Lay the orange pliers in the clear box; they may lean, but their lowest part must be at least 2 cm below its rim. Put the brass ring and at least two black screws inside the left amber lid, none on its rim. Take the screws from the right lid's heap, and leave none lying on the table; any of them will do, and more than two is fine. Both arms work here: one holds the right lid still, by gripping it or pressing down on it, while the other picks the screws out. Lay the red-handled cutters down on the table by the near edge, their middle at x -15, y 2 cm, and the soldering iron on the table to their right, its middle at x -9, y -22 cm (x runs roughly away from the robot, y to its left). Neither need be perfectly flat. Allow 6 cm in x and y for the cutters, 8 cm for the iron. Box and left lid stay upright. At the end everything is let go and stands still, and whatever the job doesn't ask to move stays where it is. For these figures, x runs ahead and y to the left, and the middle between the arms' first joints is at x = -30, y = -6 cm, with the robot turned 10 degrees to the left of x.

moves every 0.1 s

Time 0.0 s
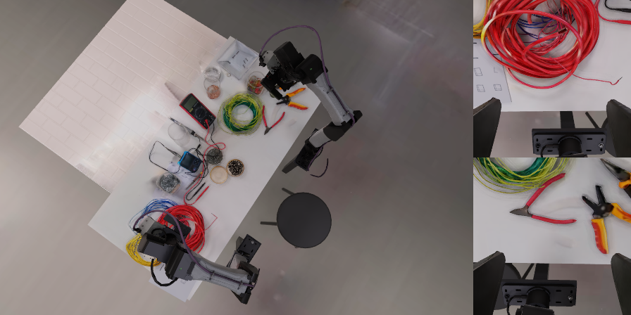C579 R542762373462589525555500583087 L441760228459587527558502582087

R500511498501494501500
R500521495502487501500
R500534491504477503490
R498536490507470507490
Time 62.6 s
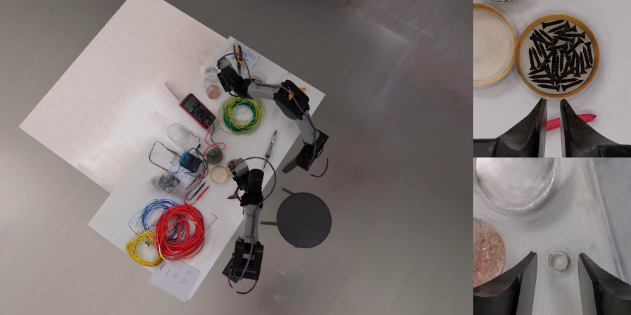C579 R488831412459564565583496556033 L503823292459566563586503552011

R504497501497504504500
R504500504499503502500
R504499505500503502500
R503498506
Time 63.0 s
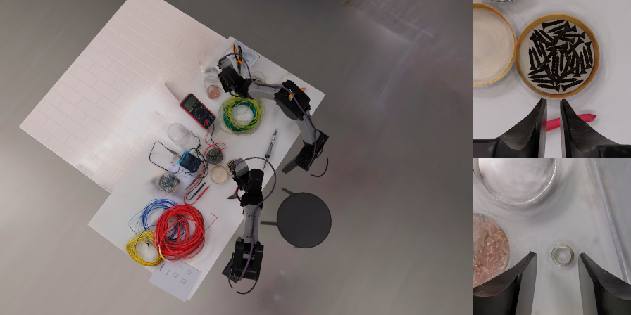C579 R488831411459565564584499554034 L503823292459566563586503552011

R503497507
R502496507
R501496506
R499496504
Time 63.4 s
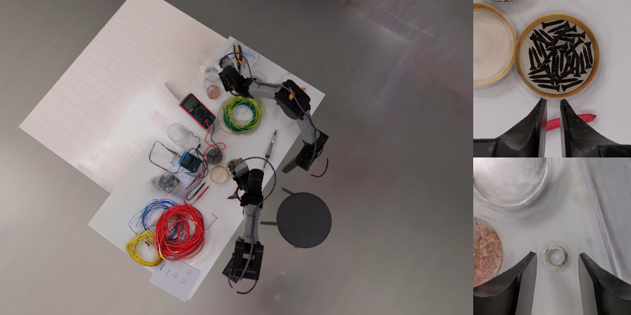C579 R489831412460565565585500553034 L503823292459566563586503552011

R498496502
R498496502
R498497502
R498497502
R498497502
R498497502
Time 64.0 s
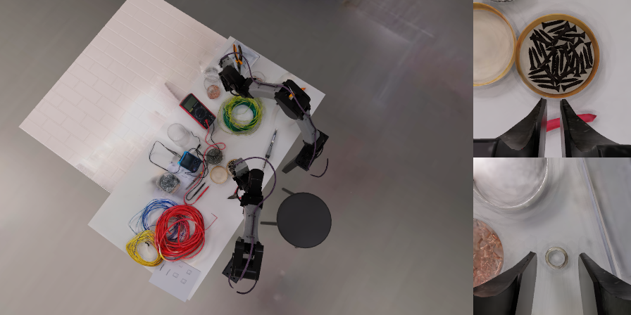C579 R489831413460564565585500553034 L503823292459566563586503552011

R499497501
hold
hold
hold
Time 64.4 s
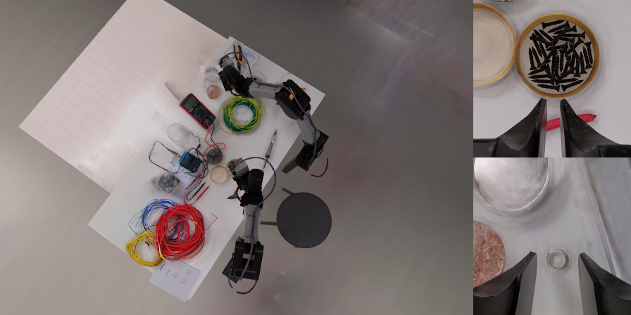C579 R489830413459564565585500553034 L503823292459566563586503552011

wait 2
R500507498499500498500
R500513496498500497500
R501518496497500496500
R503524496497500495500
R505529495496500494500
R507534493495500493500
R508534493495500493500
R508533493495500493500
R507532494495500493500
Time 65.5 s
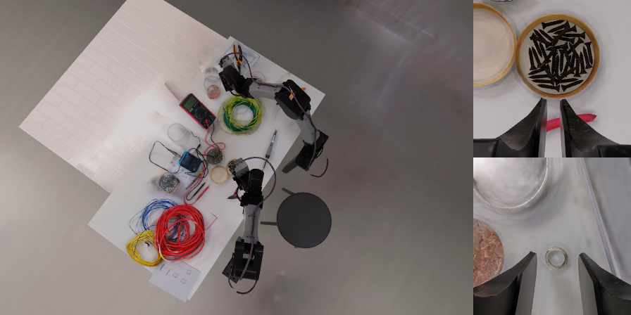C579 R489831413459564565585500553034 L503823292459566563586503552011

R506531495495500493500
R506531494495500493500
R506531494495500493500
R505526495496500494500
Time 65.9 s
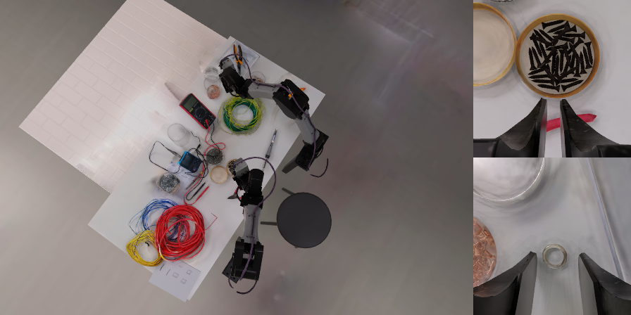C579 R490835412461566564585499553034 L503823292459566563586503552011

R504515497497500496500
R503511497497500497500
R503511497498500497500
R504511497498500497466
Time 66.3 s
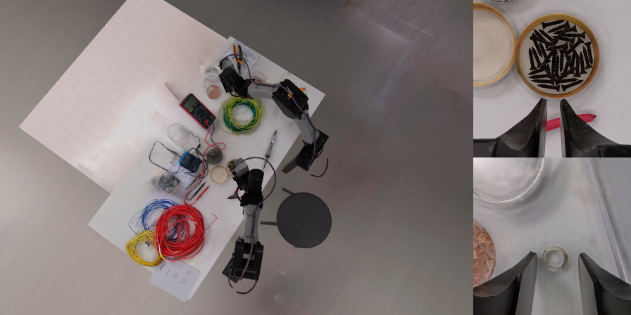C579 R489835413461566564585499552026 L503823292459566563586503552011

R505510496498500496466
R505510496497499496482
R506510496497500496482
R505509496498499497482
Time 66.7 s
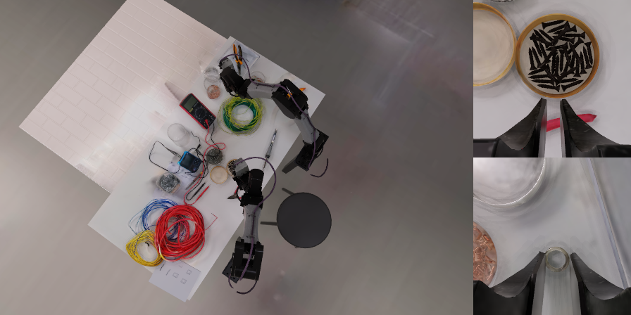C579 R489835413461566564585499552019 L503823292459566563586503552011

R505509496498499497490
R505509496498499497490
R505509496498499497490
R505509496498500497490
R505508496498500497490
R505508496498500497490
R505508496498500497490
R505508496498499497490
R505508496498499497490
R505509496498500497490
R505508496498500497490
R505508496498500497490
R505508496498500497490
R503498498499500499490
R500487499501500501490
R498476500502500503490
R496465502504500505490
R495447502506500508490
R494428503508500511490
R493408503511500515490
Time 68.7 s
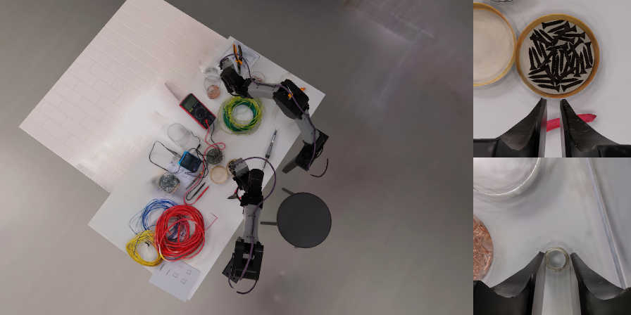C579 R491834411463568563585498552019 L503823292459566563586503552011

R490389505516500521490
R502384493516500522490
R515389479514500519490
R516407456511495515490
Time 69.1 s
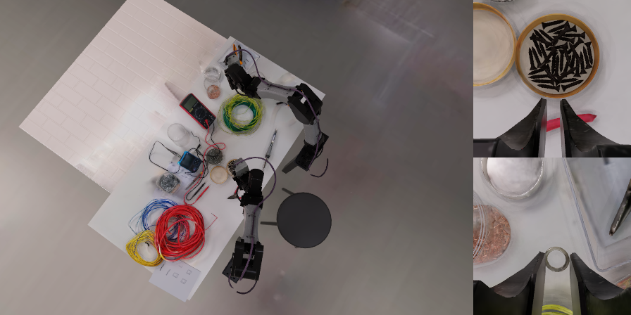C579 R496814407458561567585501553019 L503823292459566563586503552011

R511422440509490512490
R496442427506483508490
R484456423505479506490
R476463423504476505490
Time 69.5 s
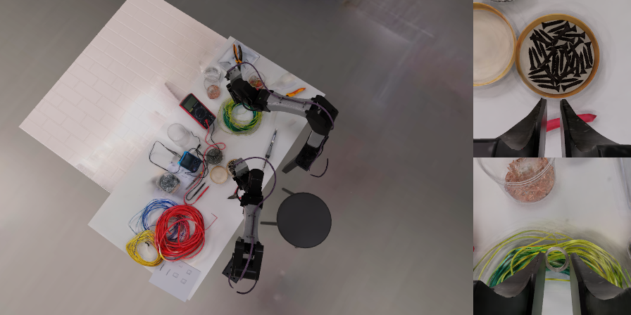C579 R496807383448562559575500566019 L503823292459566563586503552011

R476467422503475505490
R475466421502474506490 L502499502497506509500
R474464420502473507490 L504499504494512518500
R474464419501473507490 L504498506491517526500
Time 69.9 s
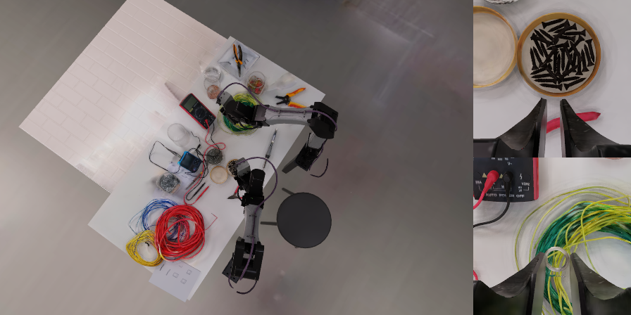C579 R490809357440568543555496583019 L504823292458565563588512546011

R473464418499472507490 L504498509490520530500
R471462418498473508490 L502494513491520532500
R467459418497473508490 L502490516492520533500
R464463417497472508490 L502489517492521534500
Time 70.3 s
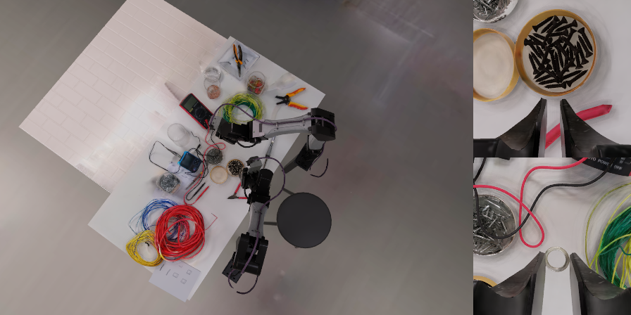C579 R485808332435572524530496595019 L506825292455561565588541523011

R466470416496472506490 L503489516492521534500
R471480420495473505490 L502489515492521534500
R473486424494474505490 L503489515492521534500
R476492437495481508490 L502491514492521534495
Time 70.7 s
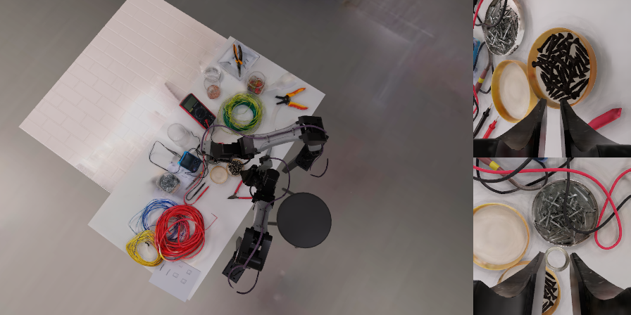C579 R480814309438578506506497600019 L508823296453553570574567499009

R477496446495488510490 L502494511492520534495
R476500454495493513490 L502499507491518531493
R472502458494497516490 L501504504490516528500
R471501465494499518490 L500511501491511521500
